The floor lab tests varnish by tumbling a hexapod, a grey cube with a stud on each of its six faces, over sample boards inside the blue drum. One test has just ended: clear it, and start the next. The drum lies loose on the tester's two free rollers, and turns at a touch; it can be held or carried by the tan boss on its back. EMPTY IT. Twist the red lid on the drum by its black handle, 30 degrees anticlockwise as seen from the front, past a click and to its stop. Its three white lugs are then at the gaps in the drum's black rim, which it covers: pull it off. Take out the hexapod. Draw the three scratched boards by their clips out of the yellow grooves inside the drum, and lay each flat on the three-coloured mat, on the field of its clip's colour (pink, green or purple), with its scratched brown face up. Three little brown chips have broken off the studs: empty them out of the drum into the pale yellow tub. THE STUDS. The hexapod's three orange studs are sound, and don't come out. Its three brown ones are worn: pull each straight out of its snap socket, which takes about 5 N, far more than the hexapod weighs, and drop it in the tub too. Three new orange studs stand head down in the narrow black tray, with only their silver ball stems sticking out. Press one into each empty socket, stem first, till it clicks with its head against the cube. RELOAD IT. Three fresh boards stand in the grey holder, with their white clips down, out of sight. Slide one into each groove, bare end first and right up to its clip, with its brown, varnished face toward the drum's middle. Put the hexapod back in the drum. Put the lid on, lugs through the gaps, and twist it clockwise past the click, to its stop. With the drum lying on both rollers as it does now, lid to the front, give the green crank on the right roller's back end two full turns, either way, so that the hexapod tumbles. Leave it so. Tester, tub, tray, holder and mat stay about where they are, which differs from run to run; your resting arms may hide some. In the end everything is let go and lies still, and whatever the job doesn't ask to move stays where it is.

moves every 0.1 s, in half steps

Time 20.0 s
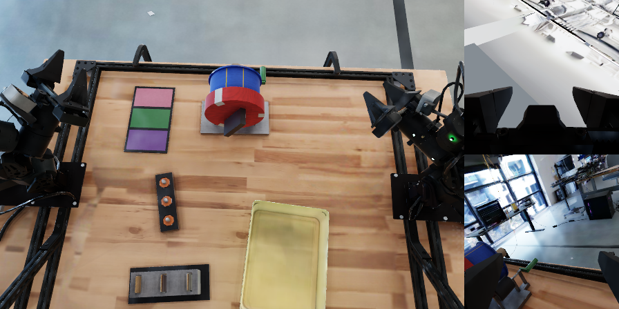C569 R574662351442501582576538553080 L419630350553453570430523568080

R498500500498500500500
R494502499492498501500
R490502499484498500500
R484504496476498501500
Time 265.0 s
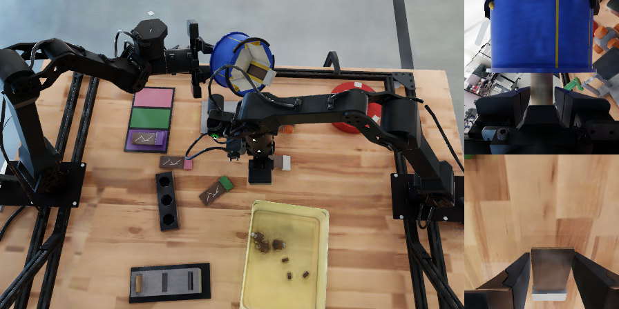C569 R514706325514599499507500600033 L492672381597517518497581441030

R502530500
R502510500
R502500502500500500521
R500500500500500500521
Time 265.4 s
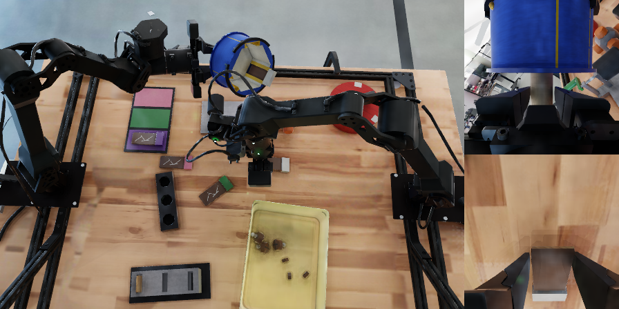C569 R514708325514599499507500600042 L492672381597517518497581441030

R500500500500500500519
hold
hold
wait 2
R510494499502500514500
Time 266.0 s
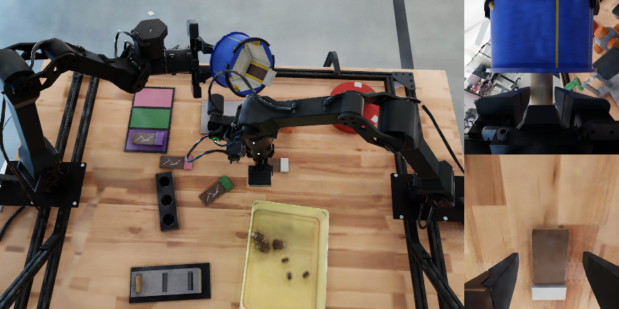C569 R515708325513599499507500600053 L492672381597517518497581441030

R520490499502500529500
R524490499503500539500
R526490499503500539500
R529494498503500537500
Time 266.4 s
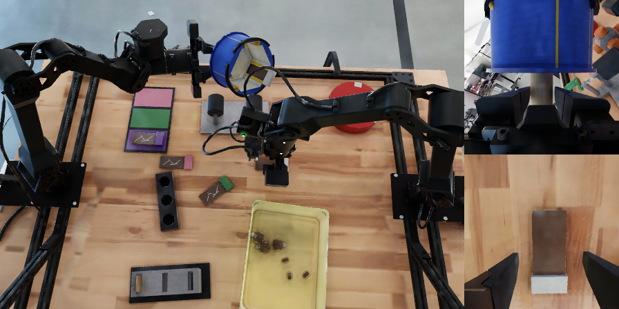C569 R519706324488599501507499600053 L492672381597517518497581441030

R526496499503500537500
R526496499503498539500
R527498497501498538500
R529500498501500536500
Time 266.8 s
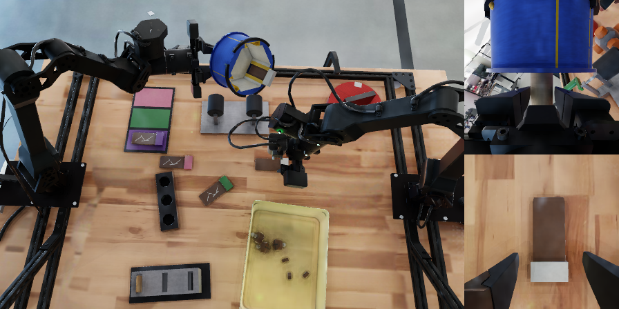C569 R525706324462593503507500600053 L492672381597517518497581441030

R529502498503500537500
R528502500503500537500
R527502497503498537500
R524502499504498535500
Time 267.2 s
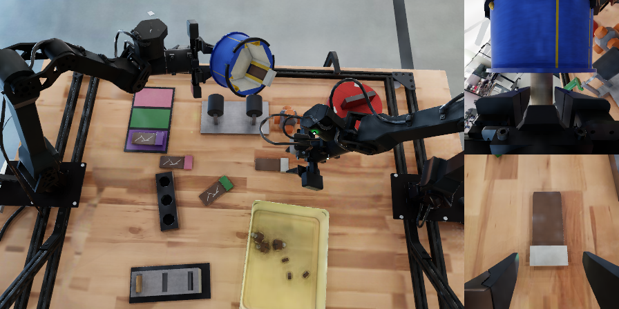C569 R530706324440580504507500600053 L492672381597517518497581441030

R523502497502498531500
R518502498501500524500
R510502499500500512500
R508500499501500510500
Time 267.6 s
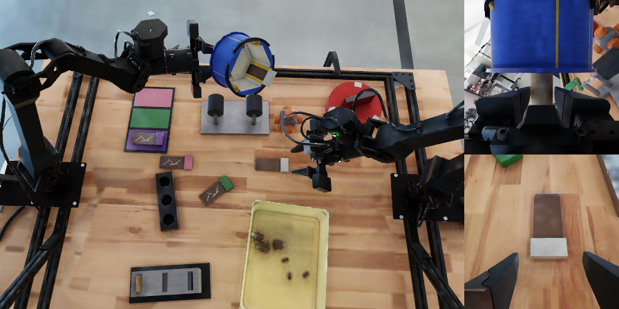C569 R532706324429570505507500600053 L492672381597517518497581441030

R508500499501500510500
R510502499500500512500
R510500501500500512500
R510502497500500512500
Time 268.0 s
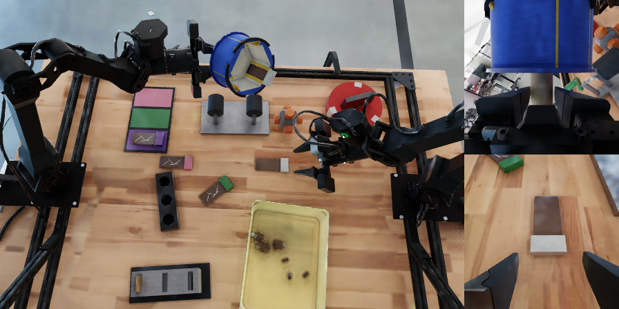C569 R534706324423564506507500600053 L492672381597517518497581441030

R510502497500500512500
R506502499501500506500
hold
hold
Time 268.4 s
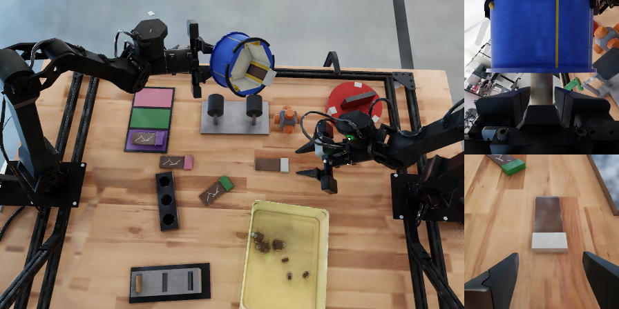C569 R535706323420560506507500600053 L492672381597517518497581441030

hold
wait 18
R490506501
R477514503
R471516504
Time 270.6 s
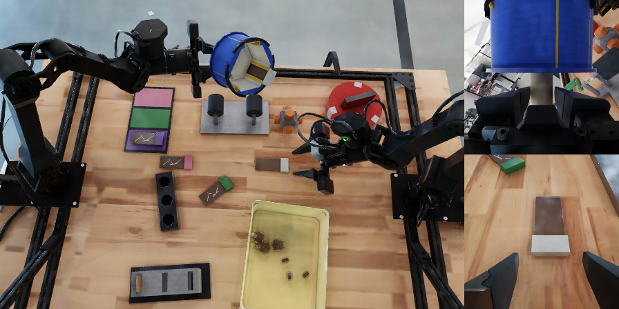C569 R532708323421561506507499600053 L492672381597517518497581441030

R471514504
R471514502500502502500
R471516502
R482510502
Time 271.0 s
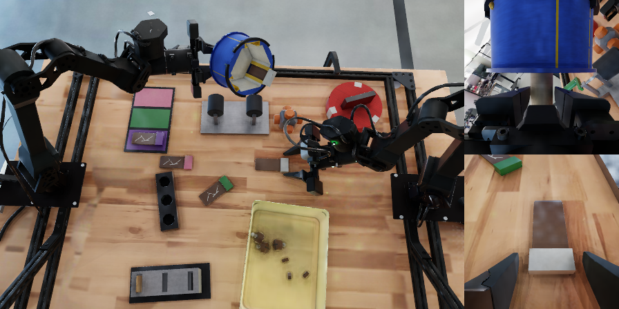C569 R527711324420560506508500600053 L492672381597517518497581441030

R492502501
R500500500500500500460
R500500500500500500460
R500500502500500500460
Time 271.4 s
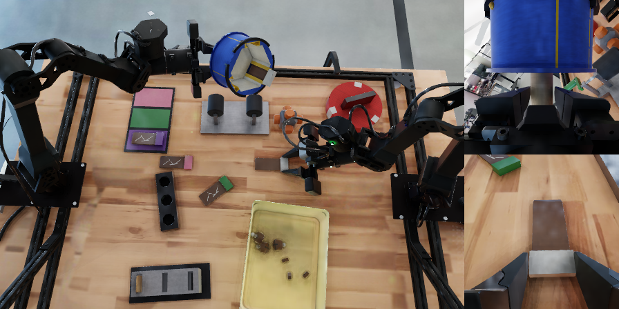C569 R527712324420560506508500600037 L492672381597517518497581441030

R500500500500500500463
R500500500500500500463
R500500500500500500463
R500466502496504501490
R500432502490506501490
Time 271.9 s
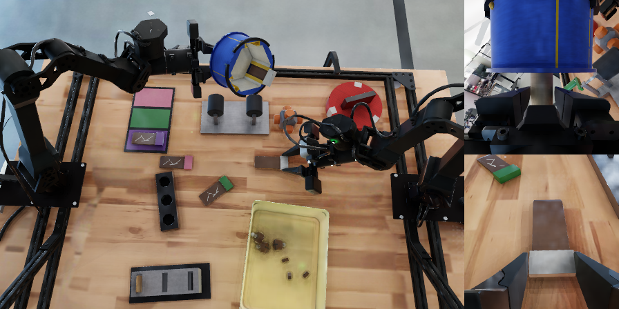C569 R527707324420560507509501600037 L492672381597517518497581441030

R493430505479512503490
R491446507473516507490
R487450508468520510490
R489454509467520508490
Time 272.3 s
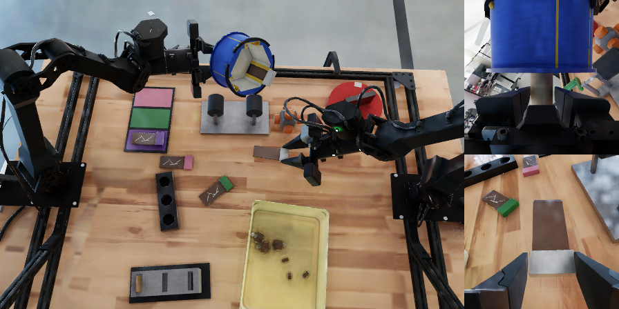C569 R525697326419558506521520596037 L492672381597517518497581441030

R489456509467520506490
R489456509467522508490
R489454509467522508490
R489454509467520508490
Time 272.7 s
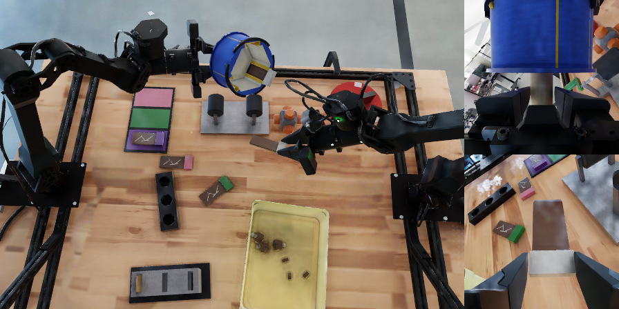C569 R522689327417556506535542584037 L492672381597517518497581441030

R489454509467520508490
R489456509467520508490
R487454508467520508490
R489454511469520508490
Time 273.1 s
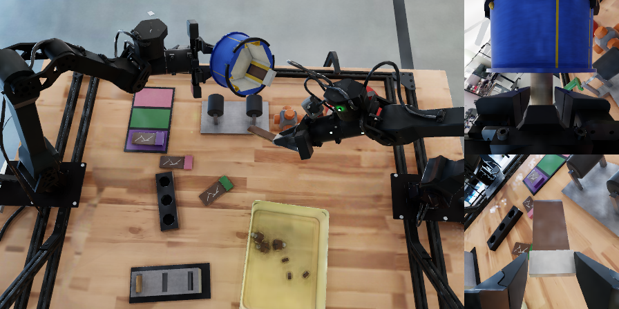C569 R520680329415553507543561566037 L492672381597517518497581441030

R489454509469522508490
R489456509467522508490
R489456509467520508490
R487454508467520508490
